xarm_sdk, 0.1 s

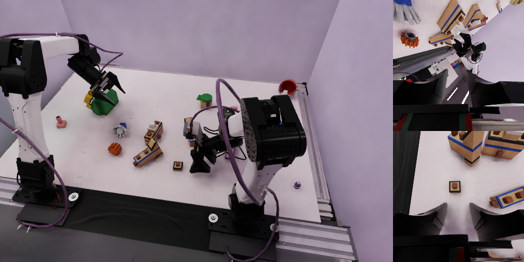R 187 -126 30, -5 82 -57, 100 6 -1, 62. L 304 155 184, -17 -78 -60, 64 -55 54, 50. Camera -346 -219 727, 70 11 -71, 15 -99 0
right.set_servo_cartesian([186.7, -126.3, 29.6, -178.8, -55.3, 92.4])
right.set_gripper_position(561)
left.set_servo_cartesian([304.0, 154.7, 184.2, 138.4, 36.1, 21.5])
left.set_gripper_position(451)

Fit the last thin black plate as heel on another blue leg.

right.set_servo_cartesian([182.3, -121.1, 42.5, -178.4, -59.3, 93.5])
right.set_gripper_position(564)
left.set_servo_cartesian([304.0, 154.7, 184.2, 138.3, 36.0, 21.5])
left.set_gripper_position(455)
